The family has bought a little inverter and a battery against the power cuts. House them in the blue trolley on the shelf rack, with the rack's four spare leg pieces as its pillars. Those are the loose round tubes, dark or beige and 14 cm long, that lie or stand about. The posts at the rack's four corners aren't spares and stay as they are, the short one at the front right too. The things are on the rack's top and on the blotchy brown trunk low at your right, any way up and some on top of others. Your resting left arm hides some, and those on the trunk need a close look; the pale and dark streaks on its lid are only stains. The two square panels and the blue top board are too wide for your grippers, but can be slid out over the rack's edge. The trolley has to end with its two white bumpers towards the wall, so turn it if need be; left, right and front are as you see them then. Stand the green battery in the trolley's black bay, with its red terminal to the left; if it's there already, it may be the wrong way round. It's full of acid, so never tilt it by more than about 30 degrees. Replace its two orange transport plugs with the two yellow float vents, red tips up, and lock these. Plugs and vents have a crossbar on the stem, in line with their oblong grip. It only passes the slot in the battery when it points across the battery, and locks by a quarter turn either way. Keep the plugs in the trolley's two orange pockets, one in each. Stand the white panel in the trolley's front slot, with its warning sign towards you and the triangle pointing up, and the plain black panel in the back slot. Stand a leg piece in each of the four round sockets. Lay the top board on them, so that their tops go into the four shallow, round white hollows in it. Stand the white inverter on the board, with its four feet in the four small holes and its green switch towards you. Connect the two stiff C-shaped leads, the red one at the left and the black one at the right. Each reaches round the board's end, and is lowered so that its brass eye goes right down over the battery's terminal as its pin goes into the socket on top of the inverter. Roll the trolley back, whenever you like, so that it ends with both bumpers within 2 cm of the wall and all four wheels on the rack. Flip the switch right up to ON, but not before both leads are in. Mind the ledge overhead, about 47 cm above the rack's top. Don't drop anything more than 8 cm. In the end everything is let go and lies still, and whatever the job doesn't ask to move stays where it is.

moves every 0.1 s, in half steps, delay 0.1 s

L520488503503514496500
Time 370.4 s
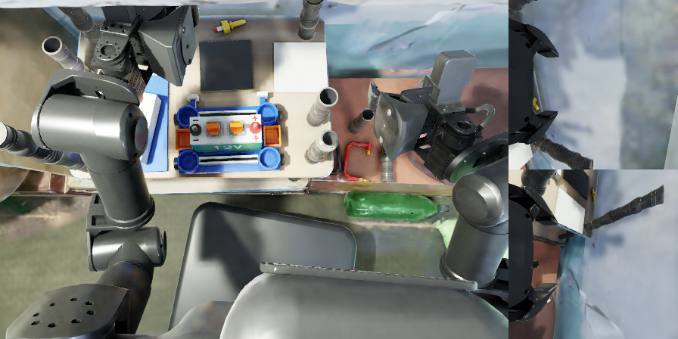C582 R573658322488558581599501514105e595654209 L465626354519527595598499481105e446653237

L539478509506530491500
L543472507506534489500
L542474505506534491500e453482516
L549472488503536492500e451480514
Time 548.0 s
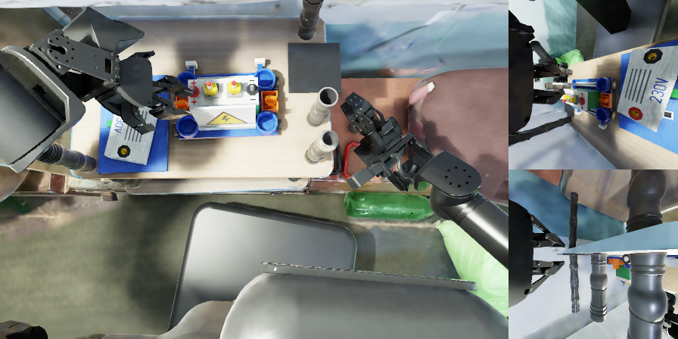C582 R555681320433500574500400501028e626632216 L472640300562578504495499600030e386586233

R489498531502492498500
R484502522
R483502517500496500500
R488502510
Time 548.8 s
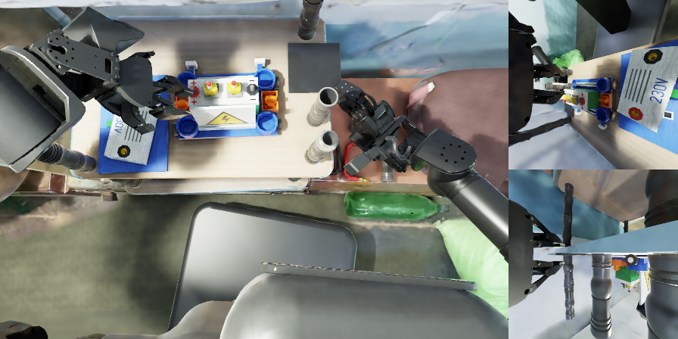C582 R550681327430500571500400500028e622634224 L472640300562578503495499600030e386586233

R490500509
R495502505
R498502502
R498502500500498500473
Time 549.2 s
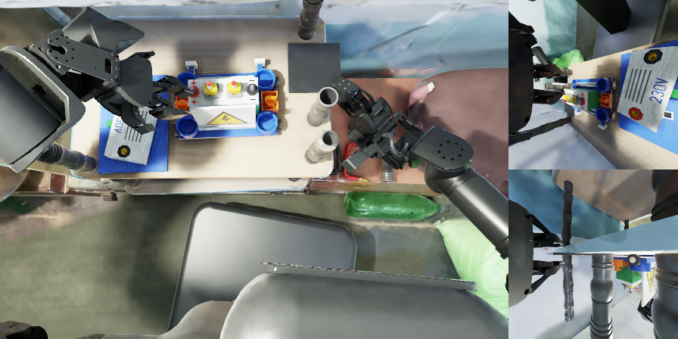C582 R549681328430500571500400500028e621635225 L472640300562578503495499600030e386586233

R498502500500498500473
R498502500500500500483
hold
hold
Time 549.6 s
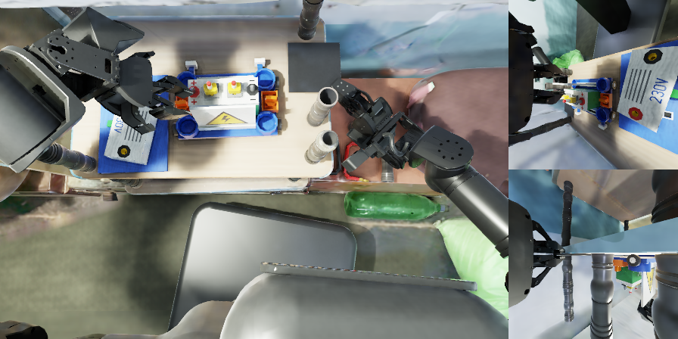C582 R549681328429500571500400500005e621635225 L472640300562578503495499600030e386586233

hold
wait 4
R500470498503498496497
R503442496505496495497
R517412495514494486497
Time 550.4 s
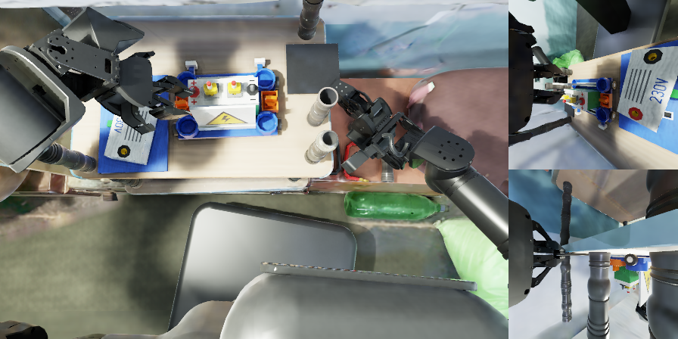C582 R548677326428501569498400499005e624632224 L472640300562578503495499600030e386586233

R526402492524490478497
R524402488527486474497
R520404491526486476497
R515406494528486476497
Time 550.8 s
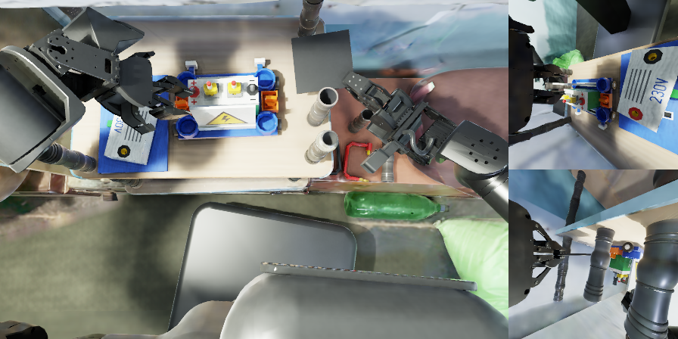C582 R552660323422503563482403483005e632622221 L472640300562578503495499600030e386586233

R511410496530486477497
R507416497530484479497
R504418501530484479497
R499422504530484479497
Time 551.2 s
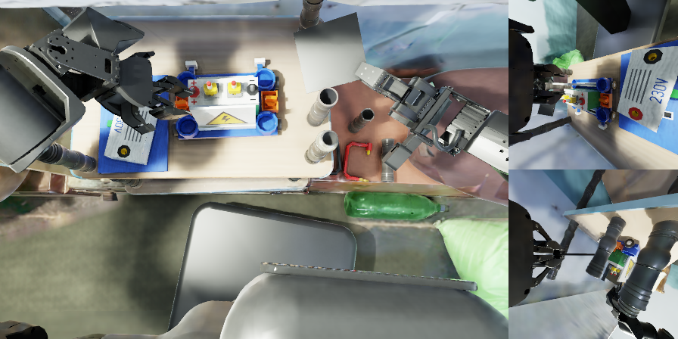C582 R553646322416506555470413462005e637613222 L472640300562578503495499600030e386586233

R495424505530482481497
R488432510530480481497
R484438513531482483497
R479442519531482485497
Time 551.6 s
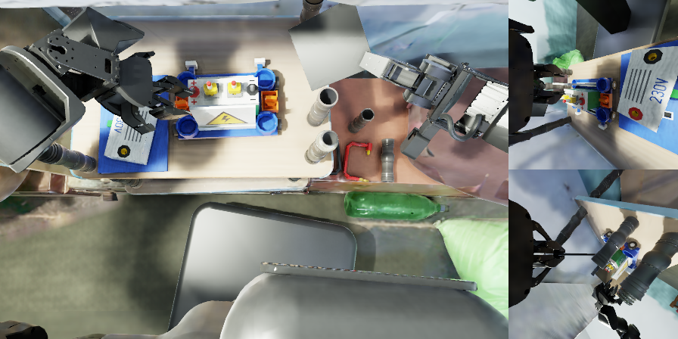C582 R551635322410508544465427442005e638609225 L472640300562578503495499600030e386586233

R475450518529480485497
R472454520529480483497
R468458519529480483497
R465464516527480482497
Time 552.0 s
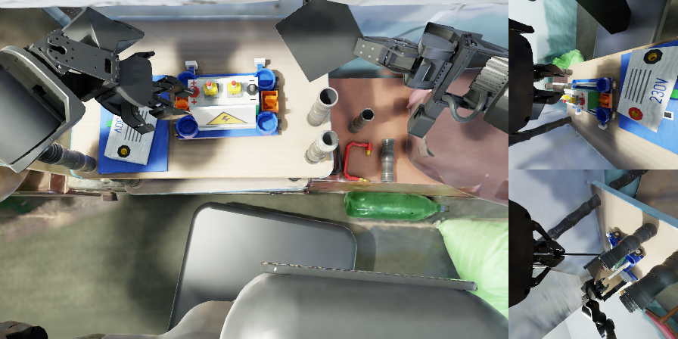C582 R545629324406513532466445424005e635609232 L472640300562578503495499600030e386586233

R465468514528482480497
R462474512528484478497
R460480509528484478497
R453488504526482478497
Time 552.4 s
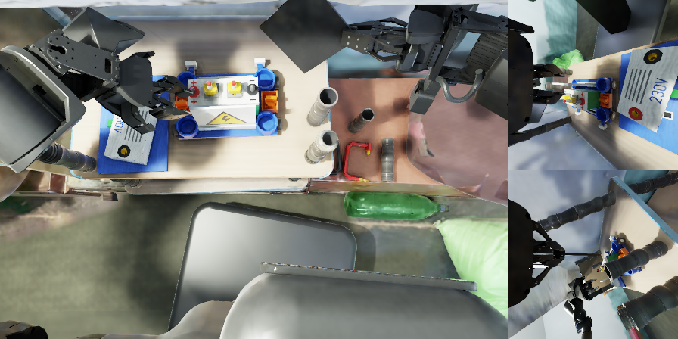C582 R538626326406523524469466411005e631608240 L472640300562578503495499600030e386586233

R451496502524484476497
R443504499523484473497
R440512498521484473497
R429518500518480475497
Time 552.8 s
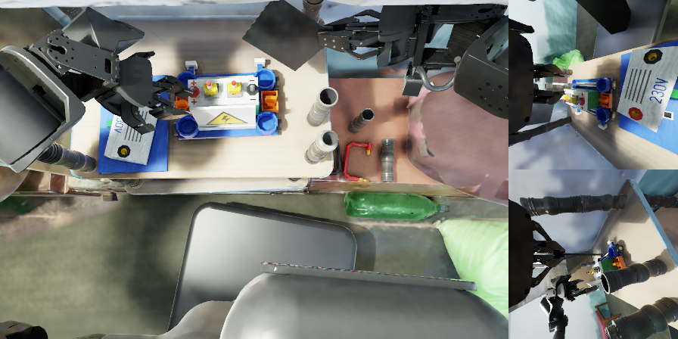C582 R528629327410538519474485404005e625607249 L472640300562578503495499600030e386586233

R423524501516476474497
R414530504512472476497
R412534507508472475497
R426528508505478481497
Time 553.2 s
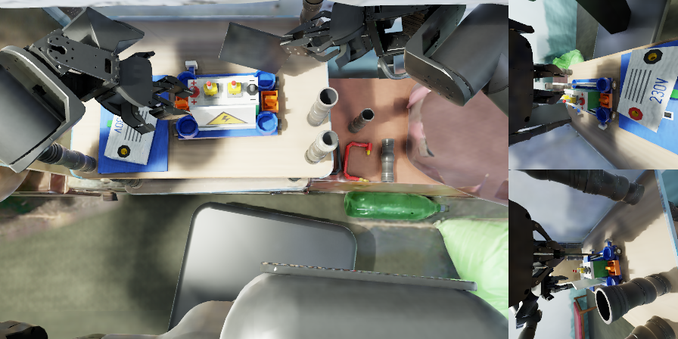C582 R511637327416554506491497400005e615605260 L472640300562578503495499600030e386586233

R442520507504482487497
R460516508504486490497
R466512507501490492497
R477506506501494494497
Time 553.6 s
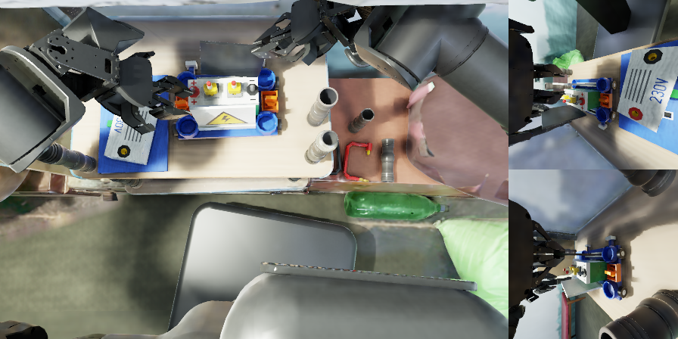C582 R501642327420560498502499400005e604604267 L472640300562578503495499600030e386586233

R483502507501494496497
R493498505
R497496506
R501494504
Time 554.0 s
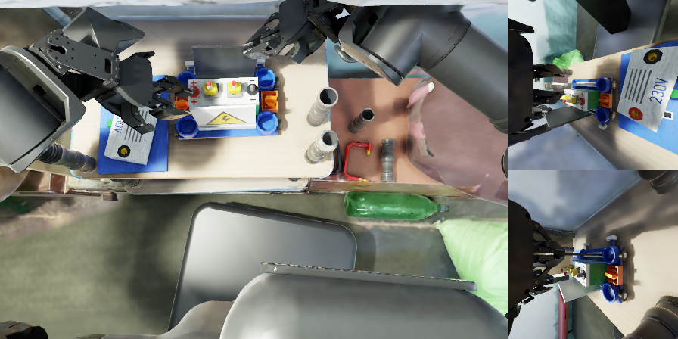C582 R499643327421562496504499400005e601603269 L472640300562578503495499600030e386586233

R501494504
R502494502
R502494502
R502496502
R500496502
hold
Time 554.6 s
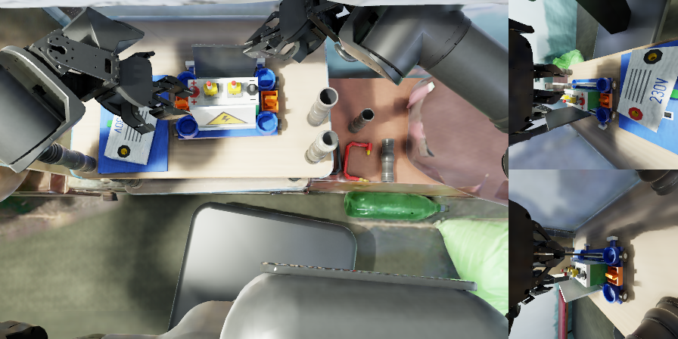C582 R499642328421562496505500400005e601603269 L472640300562578503495499600030e386586233

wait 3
R496498497502502500497
R493496493504502503497
R493500491
R497508495
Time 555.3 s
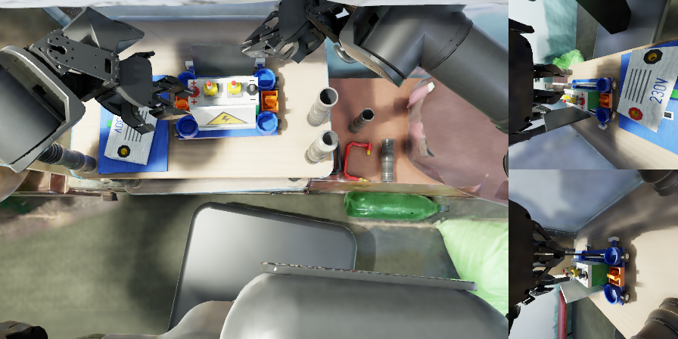C582 R498642327421561498504501400005e601603269 L472640300562578503495499600030e386586233

R498514498
R500516500
R500520498
R500520500
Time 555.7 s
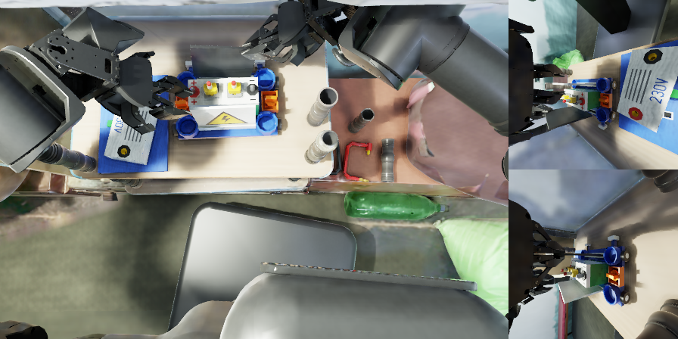C582 R498643327420561498504501400005e602604269 L472640300562578503495499600030e386586233

R500514498
R500508500
R500506500
R500506500
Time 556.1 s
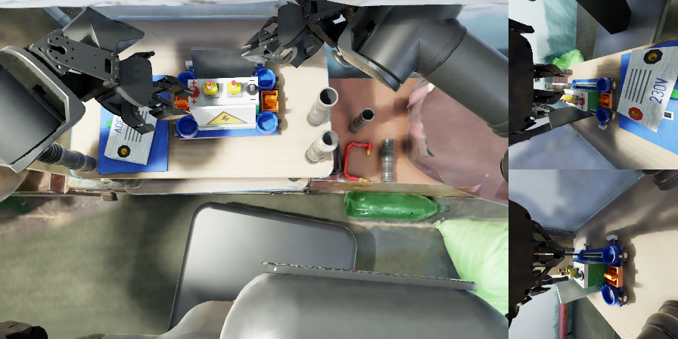C582 R498644327420560498504501400005e601604268 L472640300562578503495499600030e386586233

R500506500
R500506500
R500506500
R500504500
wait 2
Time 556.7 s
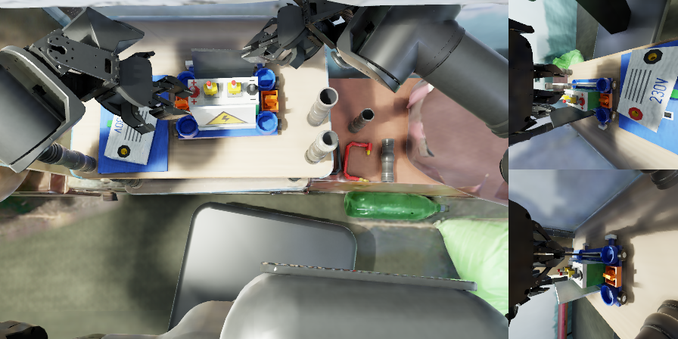C582 R498645327421561498504501400005e601604268 L472640300562578503495499600030e386586233

R506500501
R514500500
R512500500499500496497
R504502501499500492497
R494500499500498490497
R492500499500498488497
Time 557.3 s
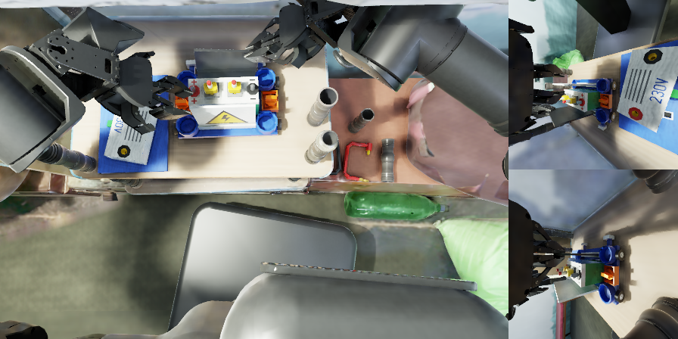C582 R499646327423564498504501400005e601603269 L472640300562578503495499600030e386586233

R490500498500500486497
R488502498500500486497
R492506501501500492497
R496512499
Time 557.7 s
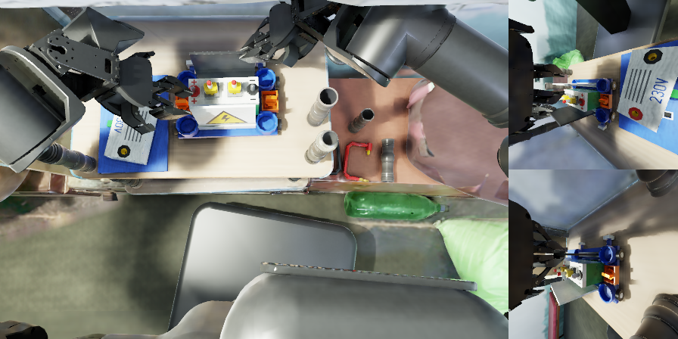C582 R497646327428570498504501400005e598600271 L472640300562578503495499600030e386586233

R500510500
R500512500
R498512500
R500512500
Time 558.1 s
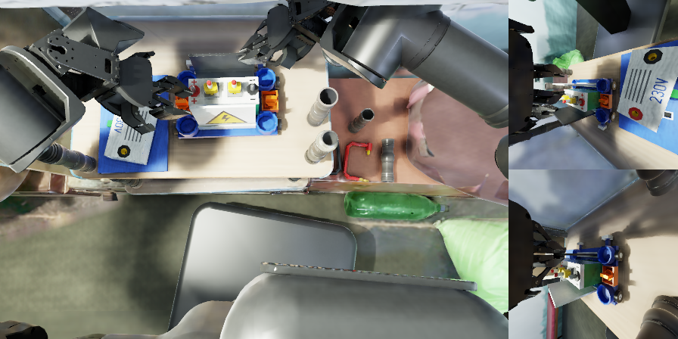C582 R497648327429570498504501400005e597601271 L472640300562578503495499600030e386586233

R500506500
hold
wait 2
R500498498500500500528
R500498498500500500528
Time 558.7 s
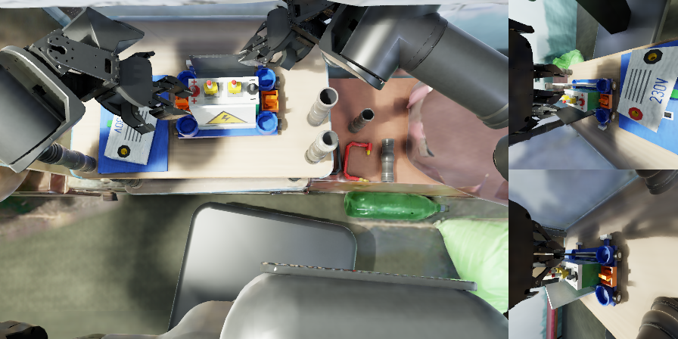C582 R497649327429570498504501400009e597601271 L472640300562578503495499600030e386586233

R511478498500498500522
R522460500500500500506
R530446503
R530444503
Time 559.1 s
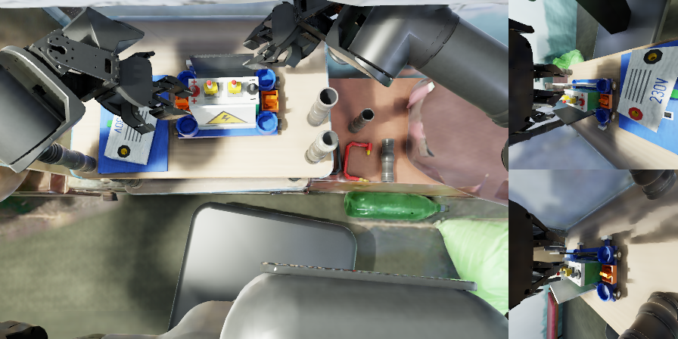C582 R500644327429570498504501400031e599599271 L472640300562578503495499600030e386586233

R518466501
R506486501
R499498496
hold
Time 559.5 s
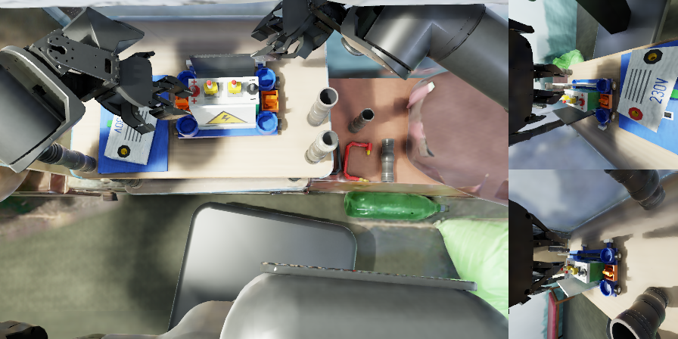C582 R502639327429570498504501400031e602596270 L472640300562578503495499600030e386586233

hold
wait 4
R540494480500504514500
R580488459501510529500
R612498452501514533532
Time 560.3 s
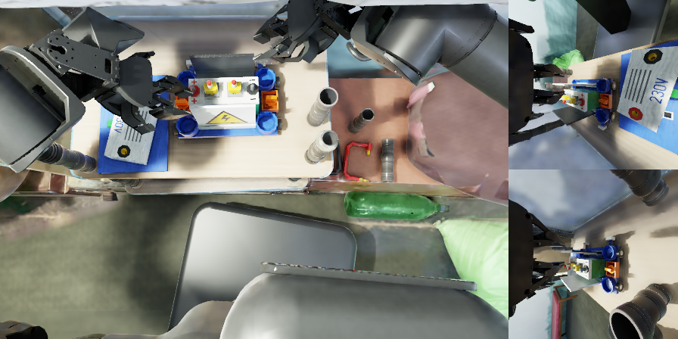C582 R509637324422562501501503400031e611598264 L472640300562578503495499600030e386586233

R607506445499512532532
R603508444499514532522
R605508445499514532506
R603522444499512532500
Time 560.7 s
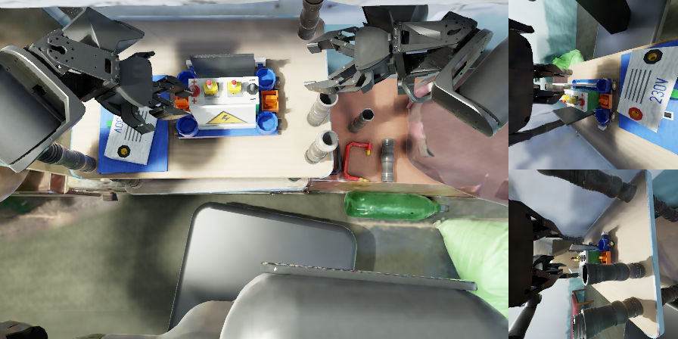C582 R530636313409542509492503400062e631602242 L472640300562578503495499600030e386586233

R600538448499512530500
R567560463495510519500
R536572480495506507500
R514560488
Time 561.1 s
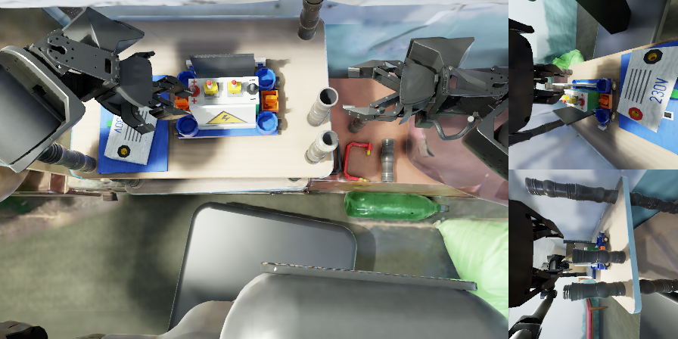C582 R543643306405527514485501401062e639603228 L472640300562578503495499600030e386586233

R511548494497502504500
R509536495
R507532495
R503518496
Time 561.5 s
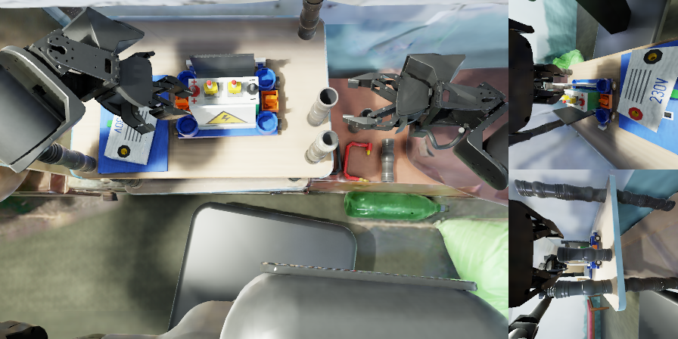C582 R545650305405526515484500401062e639605227 L472640300562578503495499600030e386586233

R502508498
R502504498
R500504498
R500504500
R502504500
R502504498
hold
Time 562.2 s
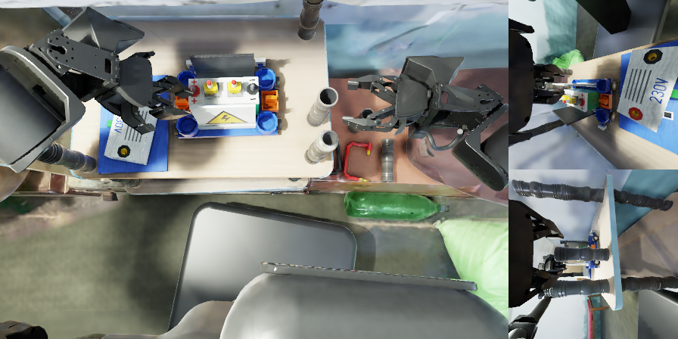C582 R545651305405526515485500401062e638606227 L472640300562578503495499600030e386586233

hold
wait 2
R486512502
R475520504
R475518502
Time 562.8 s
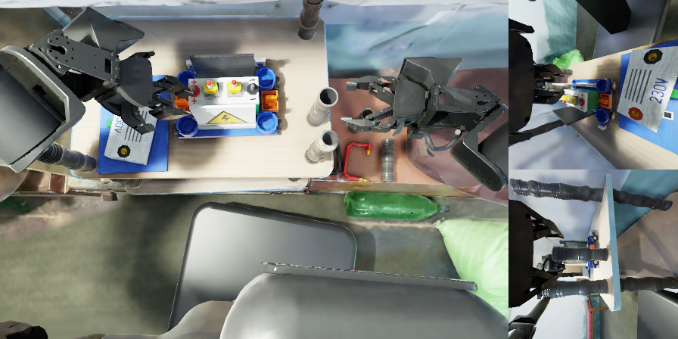C582 R543653305405526515485500401062e638607228 L472640300562578503495499600030e386586233

R481516503
R483514505
R483514503
R489510502
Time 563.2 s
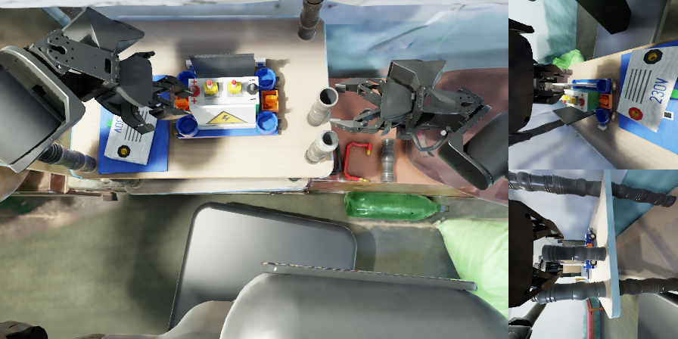C582 R539656306405526515485500401062e636610230 L472640300562578503495499600030e386586233

R491508503
R489510504
R487510504
R488510502
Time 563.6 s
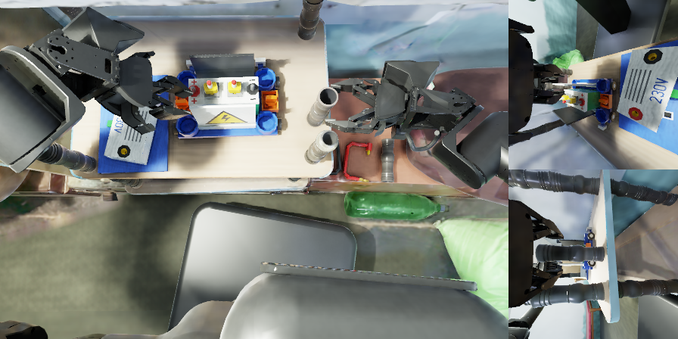C582 R537657306405526515485500401062e635611231 L472640300562578503495499600030e386586233

R491508503
R496504501
hold
R500502502500500500464
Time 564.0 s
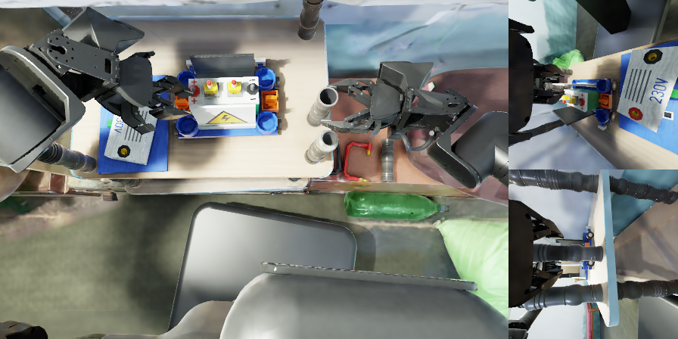C582 R536658306405526515485500401062e634612231 L472640300562578503495499600030e386586233

R500500502500500500464
R500500500500500500474
R498500500500500500491
R498500500500500500491
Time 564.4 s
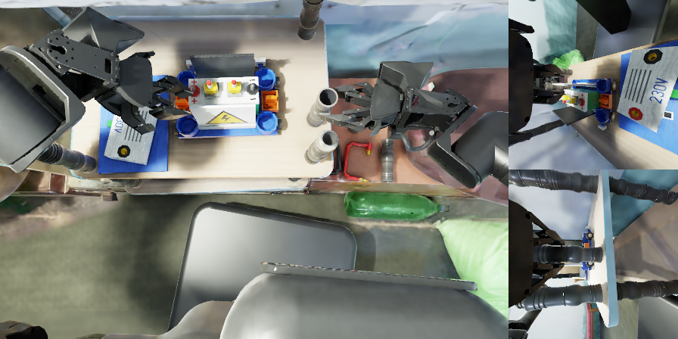C582 R536658307405526515485500401036e635611231 L472640300562578503495499600030e386586233

R500500500500500500491
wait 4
R500476500
R500454500
R484430513511508498490
R467420527519518495490
R438434540517522497490
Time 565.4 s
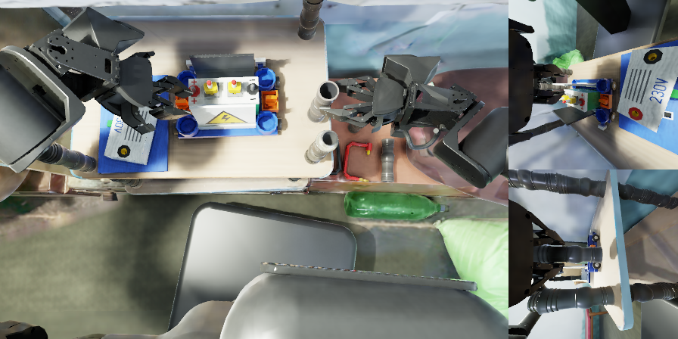C582 R533648309407528523478505403036e635609232 L472640300562578503495499600030e386586233

R422454552512524498490
R408474555506524499490
R403484557504522501490
R421494546497516504490
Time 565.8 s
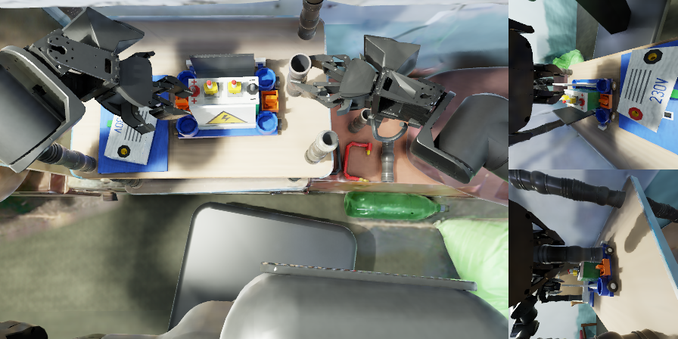C582 R517644321413528542460510409036e629612240 L472640300562578503495499600030e386586233

R443504535491510507490
R464510531491508505490e463528524
R471508526493506505490e468524519
R480502521495504505490
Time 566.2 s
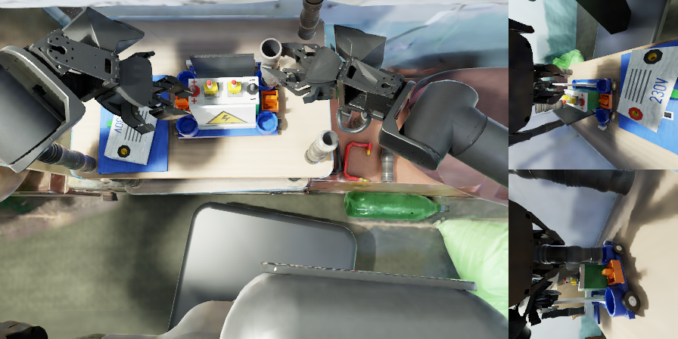C582 R508645326415528545455504411036e621617247 L472640300562578503495499600030e386586233

R487502518497504504490
R494498511
R499496506
R501496504
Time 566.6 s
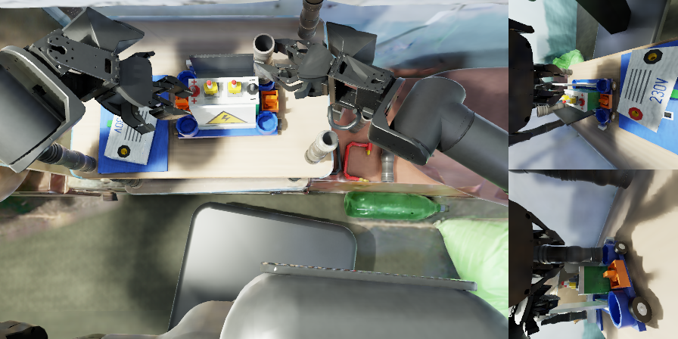C582 R506646328415527545453502412036e619619249 L472640300562578503495499600030e386586233

R501496504
R501496504
R501496504
hold
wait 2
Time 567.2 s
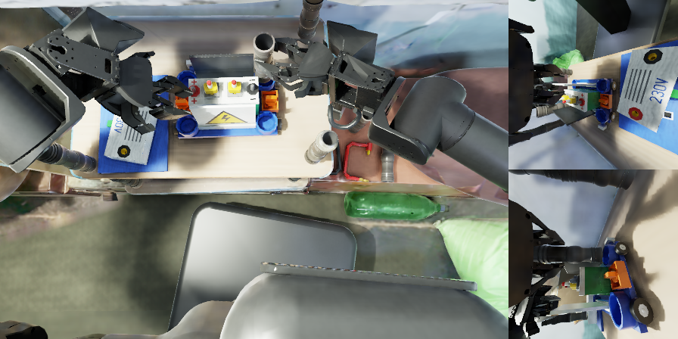C582 R506646328415527546453502412036e619619248 L472640300562578503495499600030e386586233

hold
R504502499
R507504497
R507508497
R503510496
R500514498
R500518498
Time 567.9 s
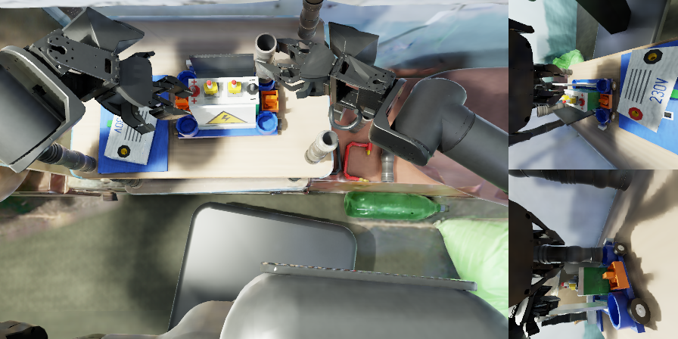C582 R507647328415526546453502412036e619619248 L472640300562578503495499600030e386586233

R499514496
R499514496
R498516498
R498514498
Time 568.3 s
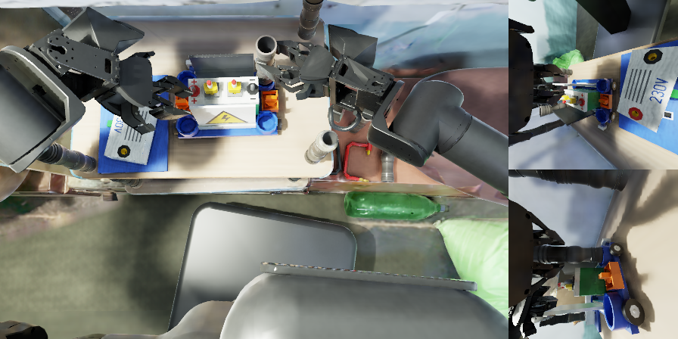C582 R507648329415526546453502412036e619620248 L472640300562578503495499600030e386586233

R499514496
R499514494
R499512494
R499512492
R499514492
R499512494
R499512494
R499512494
R499512494
R499512494
R499512494
R501512494
R499512494
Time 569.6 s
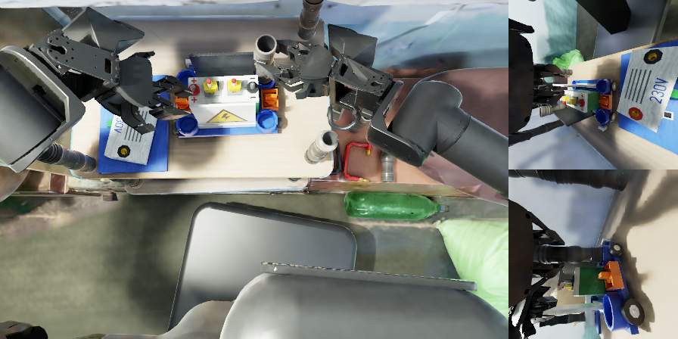C582 R507648329415525547453503412036e618620248 L472640300562578503495499600030e386586233

R499508494
R500490500
R495484503
R491484505
